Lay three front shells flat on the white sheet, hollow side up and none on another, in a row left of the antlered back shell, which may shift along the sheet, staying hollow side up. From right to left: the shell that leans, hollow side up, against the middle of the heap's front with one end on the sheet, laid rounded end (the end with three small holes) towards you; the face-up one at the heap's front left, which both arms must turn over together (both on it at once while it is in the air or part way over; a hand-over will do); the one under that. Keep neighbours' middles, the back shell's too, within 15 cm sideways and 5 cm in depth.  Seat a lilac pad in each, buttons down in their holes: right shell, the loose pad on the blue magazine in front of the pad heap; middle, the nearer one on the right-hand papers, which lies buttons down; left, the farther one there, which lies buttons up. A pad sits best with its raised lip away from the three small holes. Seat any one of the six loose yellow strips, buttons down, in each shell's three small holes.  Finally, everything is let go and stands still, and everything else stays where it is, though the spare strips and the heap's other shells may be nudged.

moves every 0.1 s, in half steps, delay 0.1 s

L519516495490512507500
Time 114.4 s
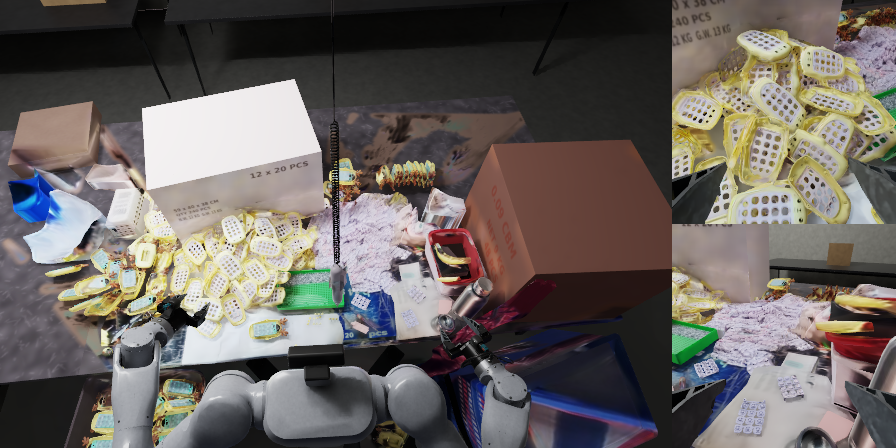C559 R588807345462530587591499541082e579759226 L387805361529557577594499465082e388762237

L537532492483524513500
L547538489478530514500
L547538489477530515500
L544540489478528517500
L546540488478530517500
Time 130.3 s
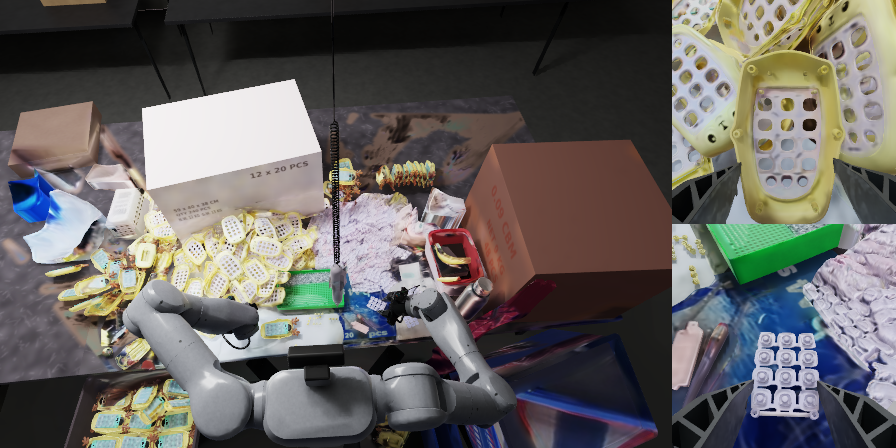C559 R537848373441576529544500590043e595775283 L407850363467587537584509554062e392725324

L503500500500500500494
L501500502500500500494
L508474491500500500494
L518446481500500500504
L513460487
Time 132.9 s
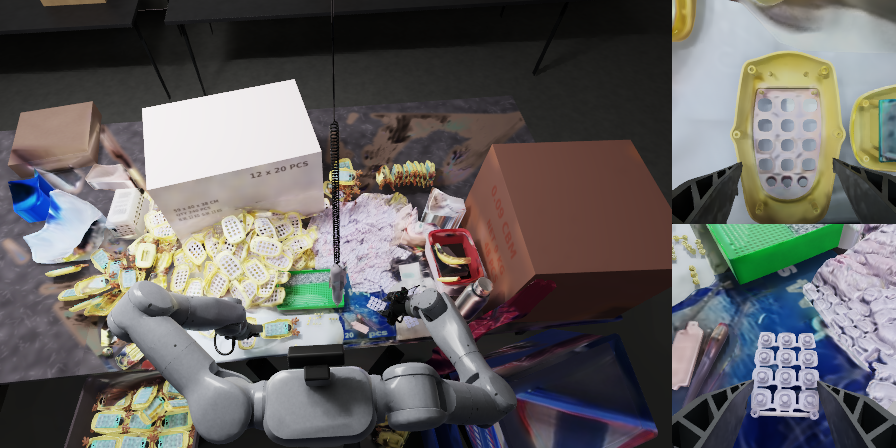C559 R537848373441576529544500590043e595775283 L420851341500600504600499508061e389716319

L502508499497502500510
L501502502500500500505
hold
hold
hold
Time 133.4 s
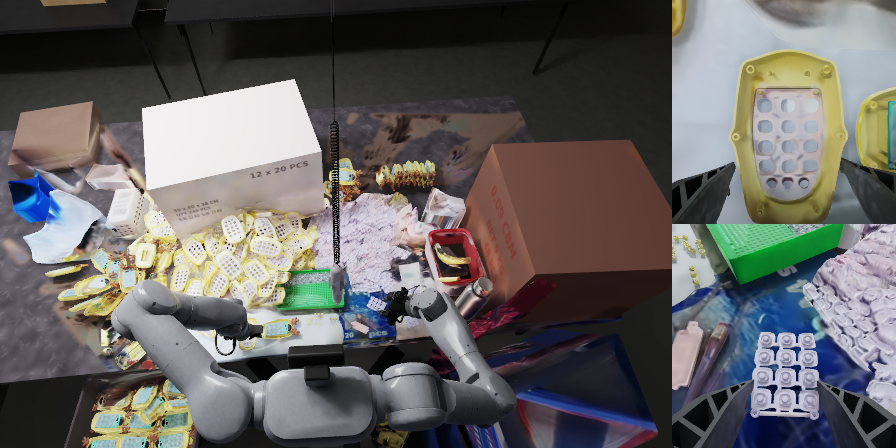C559 R537848373441576529544500590043e595775283 L420853341500600503600500508071e390717320

L502470499
L502440499
L501454504
L500484503
hold
hold
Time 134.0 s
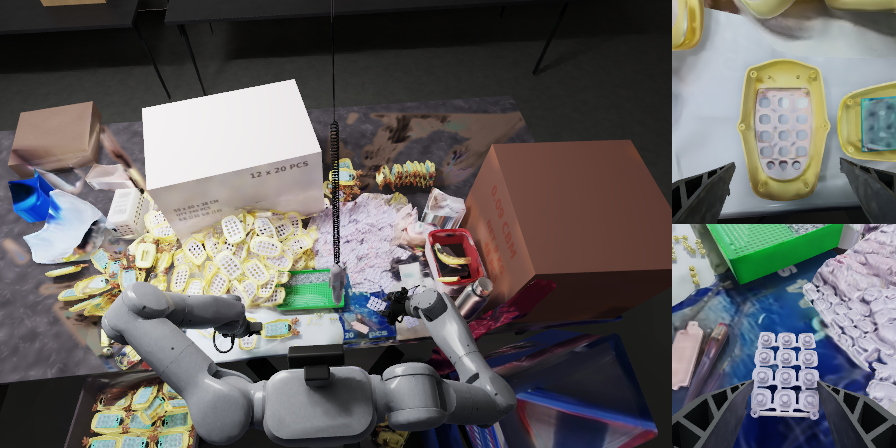C559 R537848373441576529544500590043e595775283 L421846341500600503600499508071e388712317

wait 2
L501492502504516499494
L504486502510530497494
L507482500509534496488
L508482497509534496490
R480494477 L506484501509530496494
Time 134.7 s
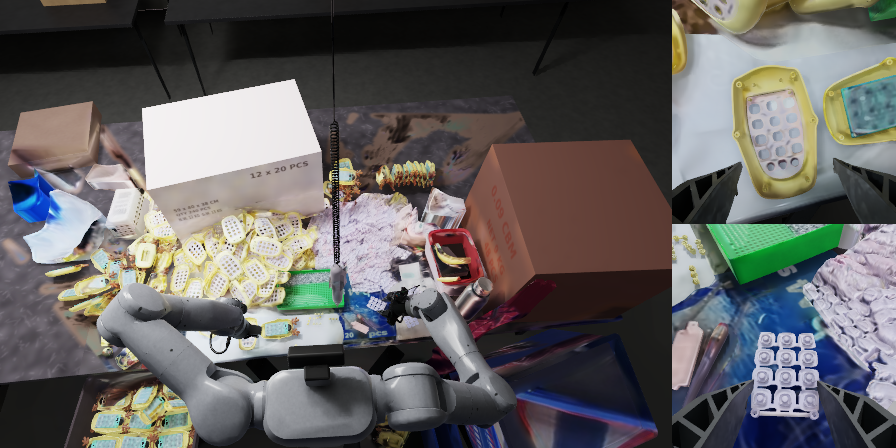C559 R537848373441576529544500590043e595775282 L421843342504600509599498486059e388710315

R462486456500498500500 L506488498508524497500
R451482442 L504490499506522498500
R470490465 L504494499503512498500
R469492466500496500500 L501492502504512499500e493496488
R461488459 L506490501506520498500
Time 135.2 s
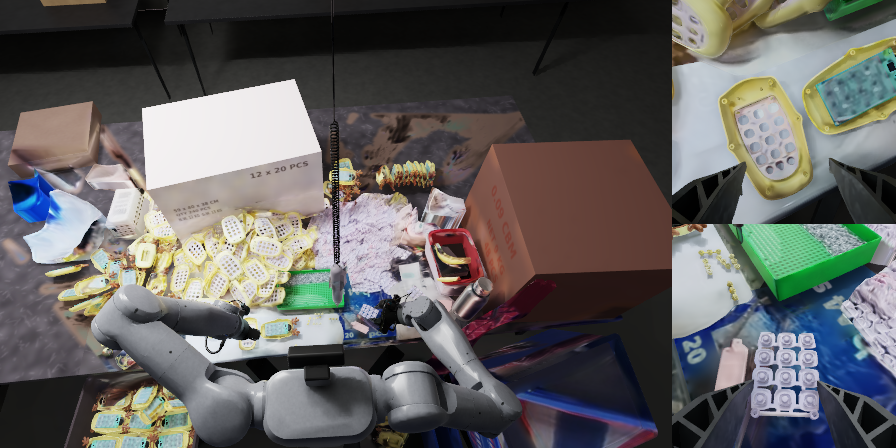C559 R529845364441576528543500590043e596773277 L422840342508599514594497467056e387707313

R447482447500496500500 L506490498506522495500
R469490466 L502494499503514498500
R465492474501496502500 L503494500503512498500
R453490471 L506492501505520496500
R436486459 L504490499506524495500
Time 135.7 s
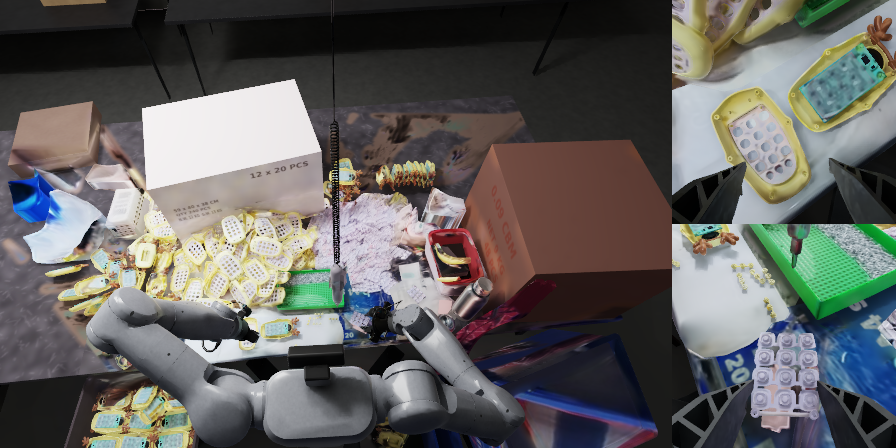C559 R519842355441576527541499591043e596773273 L424838342513598517587497452056e387705311

R458492474 L503494500503514498500
R454496480498498501500 L503494500503512498500
R441496482 L504492499505520496500
R424488480501496504500 L503490500506524495500
R453490491 L501494502503514498500
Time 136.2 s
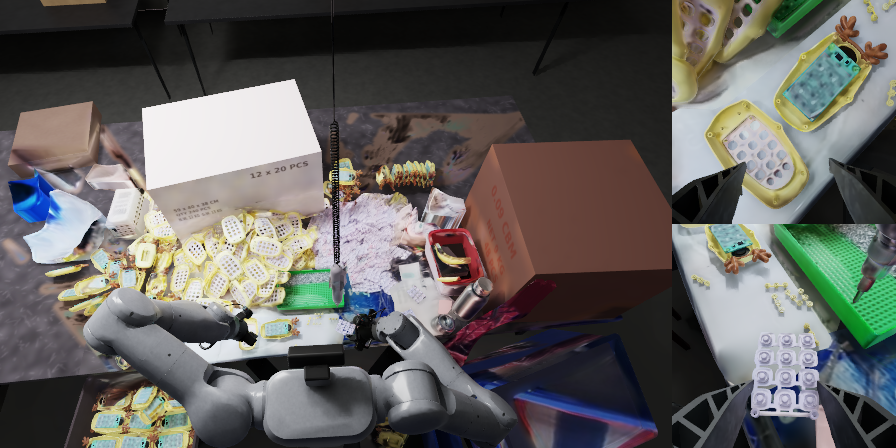C559 R506840348440576526539500592043e593777272 L425836342520596518577496437056e387703309

R452494496 L500496500503512498500
R438496497 L503494500505520496500
R418492495 L501492502506522495500
R448492502 L500494503503512498500e496498491
R448492502 L500496503503514498500
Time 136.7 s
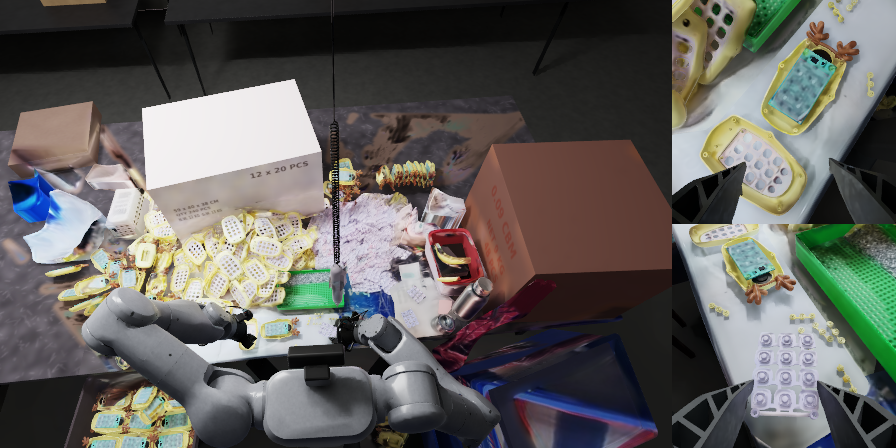C559 R492840346439575525539500592043e585785274 L426835341526595518566496425056e387701309

R437498500 L505494504505520496500
R418496498502496503500 L502494503505522496500
R448496502 L501496502503514498500
R451494502501494502500 L498496501502514496500
R440498501500492500500 L503496500502520493500
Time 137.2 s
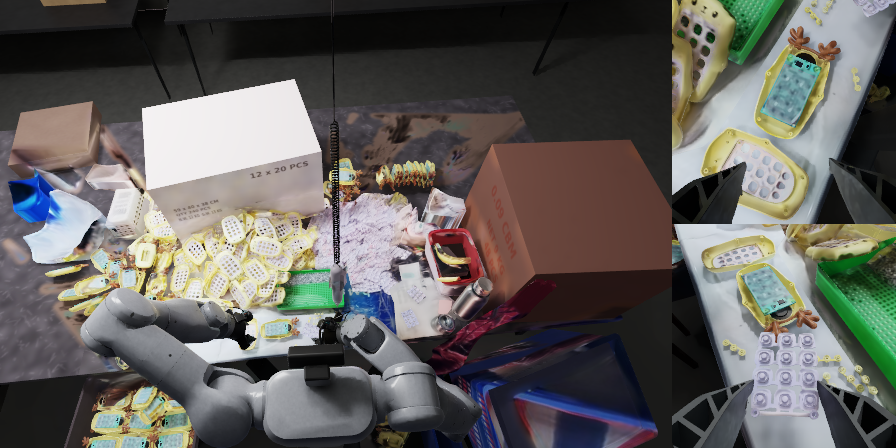C559 R479839345438575524537500593043e577791278 L427834341532593517554497416056e387701308

R422494497501490502500 L500496503505522494500
R450496500501494502500 L498498501503514498500
R449494499501488502500 L499500498500512497500
R438496497500482500500 L504498499502520496500
R423492498501480502500 L503496500504524495500
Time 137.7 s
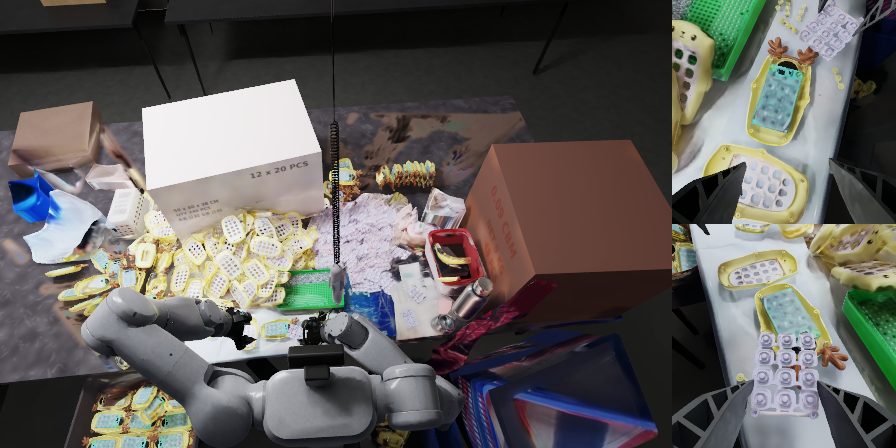C559 R465839344436575518528500596043e569795285 L428833341538591513539497408056e387701309

R452492504501488502500 L501498502502514496500e495506496
R453492501501484502500 L501498502502514496500e492508496
R443494498503478500500 L504496499502520493500
R437492500503476500500 L504496502502522493500
R461494502503486500500 L501500502502512496500
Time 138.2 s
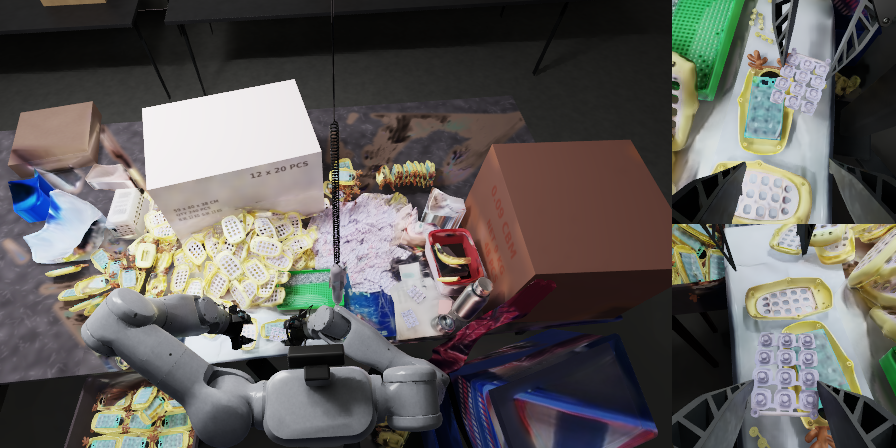C559 R450838342434574507511500599043e560796296 L429832341545589508522498402056e387702309

R470494503503490500500 L501500502503510498500
R469498499500488500500 L503498500502512496500
R468496502500488500500 L501498502500510497500
R474496502503490500500 L501500502502508499500
R478496501503492500500 L500500500502508499500
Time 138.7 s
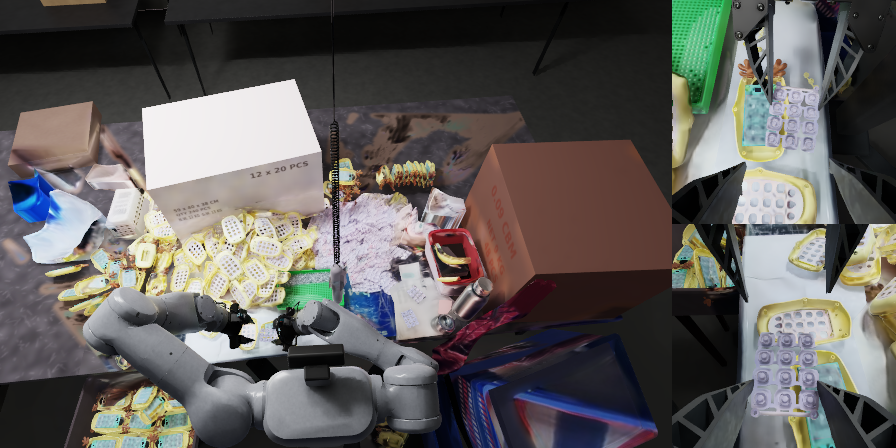C559 R443837342433574500501500600043e554796304 L429831341548588505512499401056e387702310

R483498501500494500500 L500500500500506497500
R484498502500494500500 L501500502500506497500
R486498501
R487498500501496502500 L500500500500504500500
R487500500500494500500 L502498499500506500500
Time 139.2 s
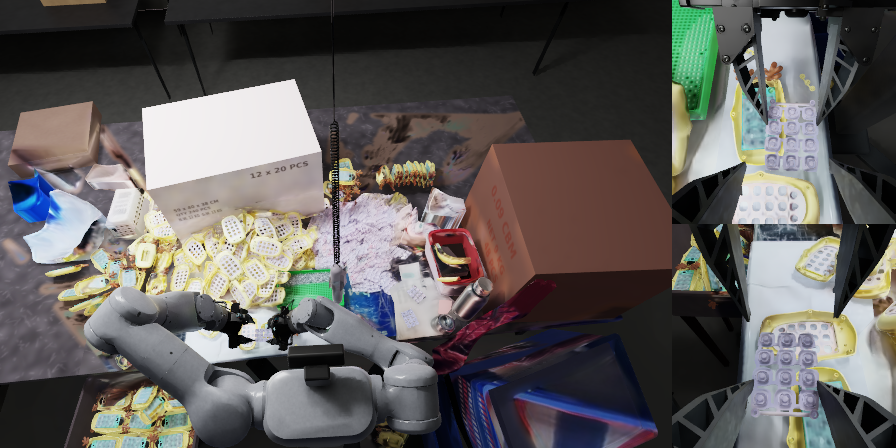C559 R439836341433574497496500600043e551795307 L429831341550587504508500400056e387703310

R491500502
R492498503
hold
hold
hold
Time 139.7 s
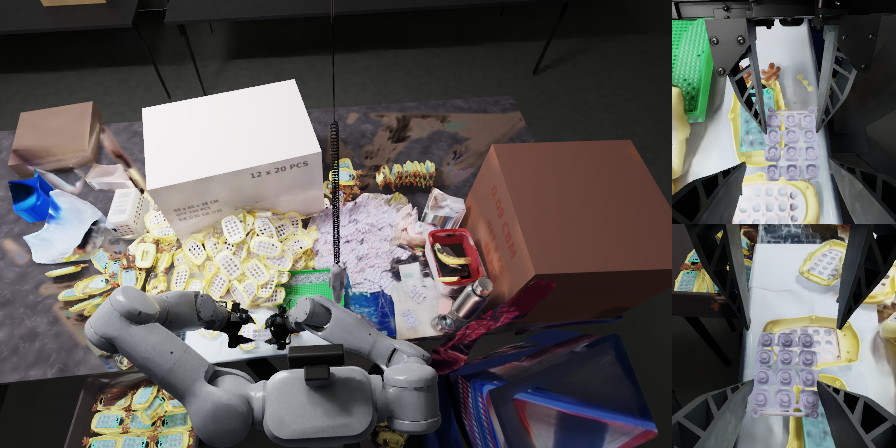C559 R437836341433574496494500600043e550794308 L430831341550587503506500400056e388703311

hold
L506510498
L509516496498502501500
L508518494
L506514498498502501500
L503510498
L503508500
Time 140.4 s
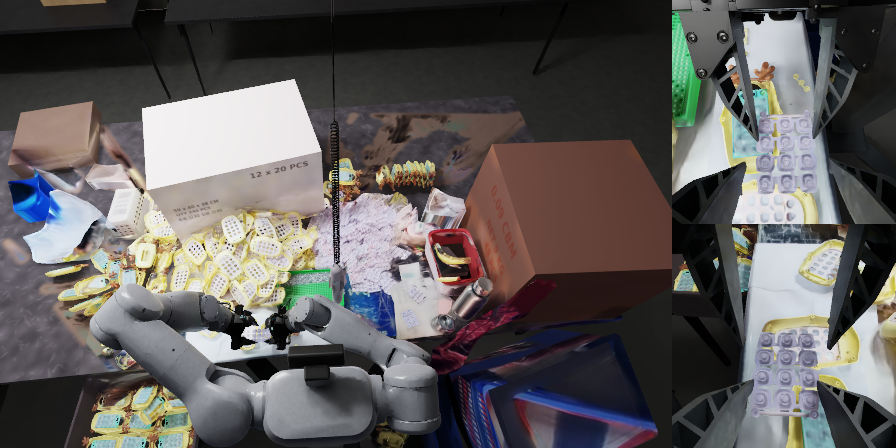C559 R437836341433574496494500600043e550794308 L431834340549587501504499400056e388705313

L503510500
L506512501
L506512501
L503508500
L500504500498500501494
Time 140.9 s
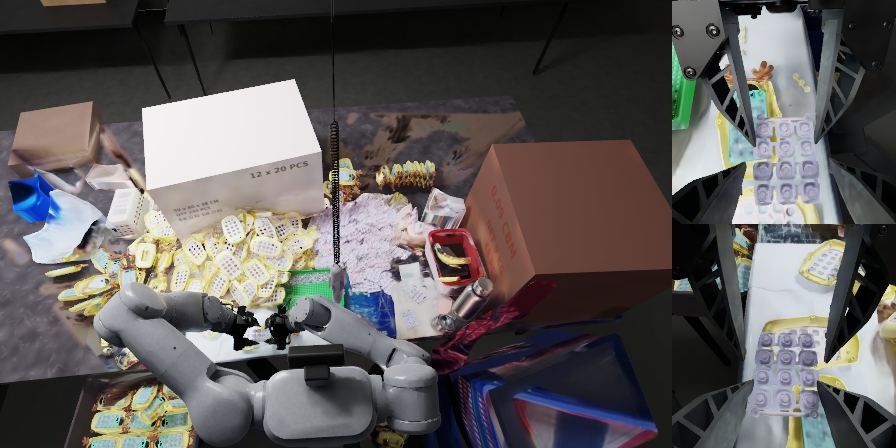C559 R437836341433574496494500600043e550794308 L433836340549587500504498400056e389707315

L498502501498500501494
L498500501501500502488
L498500501501498502488
L500500500500498500488
L499500498500500500492
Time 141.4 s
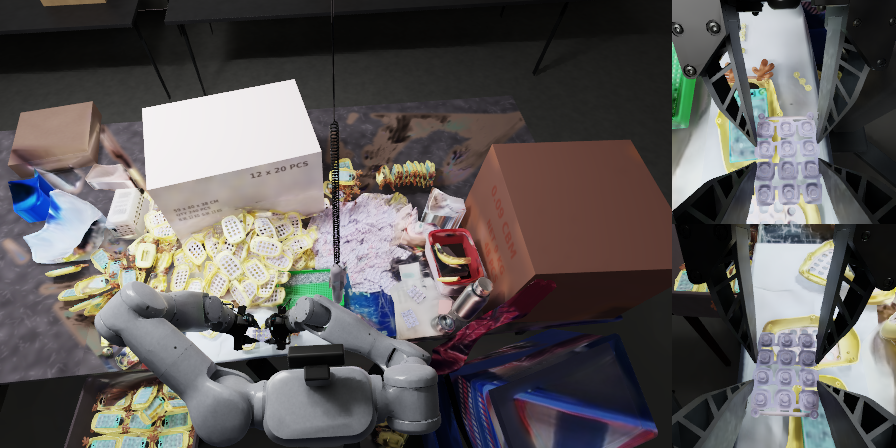C559 R437836341433574496494500600043e550794308 L433837340549587500504498400041e389707315

L500500500500500500493
L500500500500500500494
L500500500500500500494
L500500500500500500504
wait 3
R500500500500500500514
R500500500500500500514
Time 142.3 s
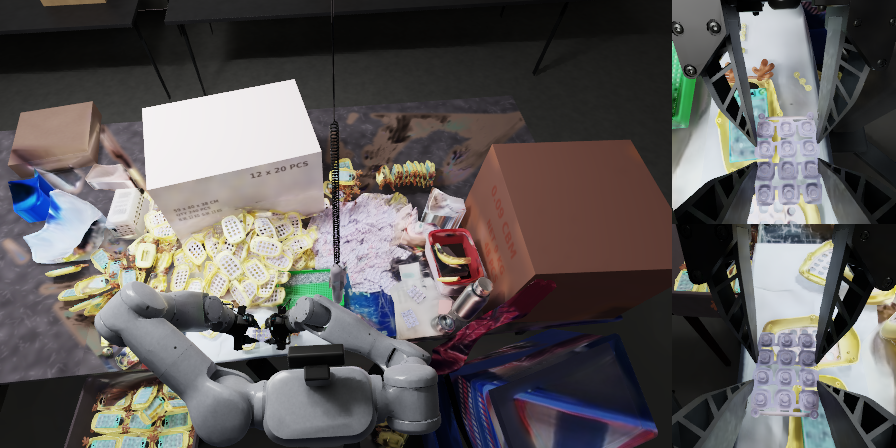C559 R437836341433574496494500600045e550794308 L433837340549587500504498400041e389707315

R500500500500500500509
hold
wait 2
R521478501
R542456503
R548450506502500503500
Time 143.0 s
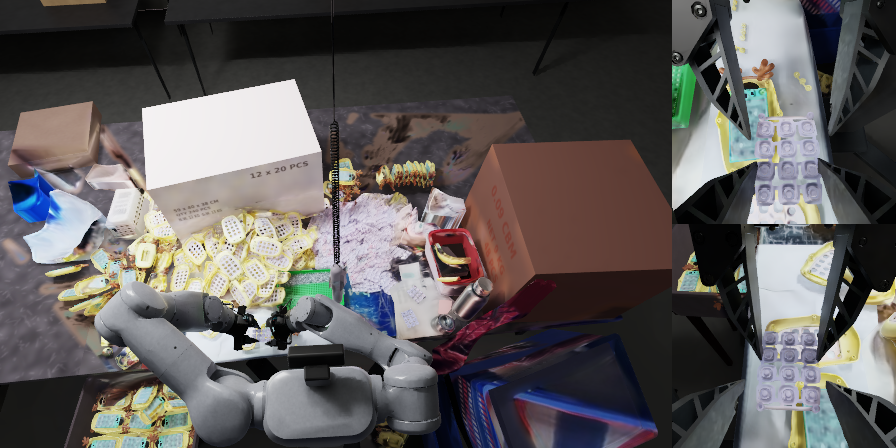C559 R440834341433574495493501600055e552794308 L433837340549587500504498400041e389707315

R551454501502504516527 L496502501500484500500
R558458496501508524527 L491506504500468500500
R545482493499506516515 L493506500500478500500
R540488490498506517500 L496504501502478499500
R541476488499508528500 L492506506502466499500
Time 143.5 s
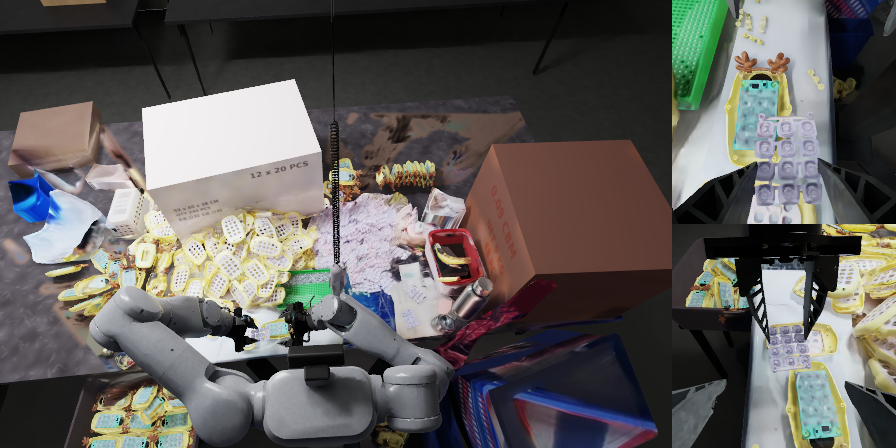C559 R451823341423564499497498600082e565793300 L431838341548587509520499402041e386708312

R554480489499510531500 L490508500500460500500
R557482486496510531500 L491508502500462500500
R556482487497510530500 L491508502499462498500
R553482487497510530500 L490508503500462500500e472522461
R534494489498506517500 L491508502500462500500e471524459
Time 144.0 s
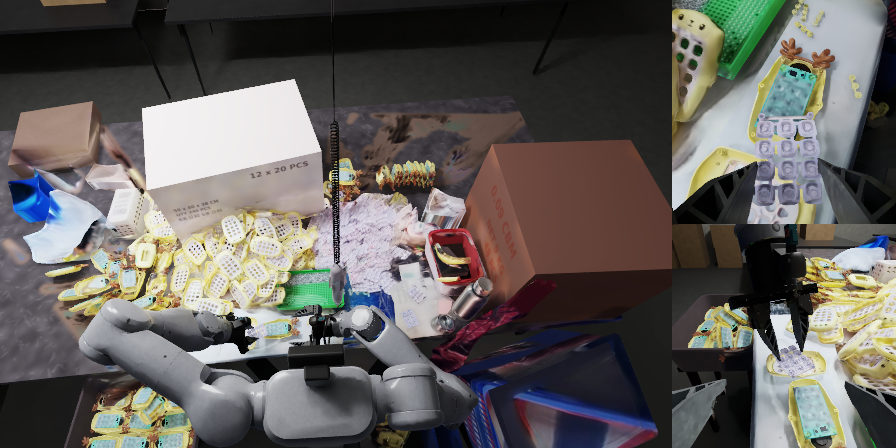C559 R462815340408538505505498600082e577791284 L428840342542587525552499415041e381711305

R515506493 L495508504502460499500
L494508505502462499500
L494510502500462497500
L492512503502462499500
L493512500500462500500
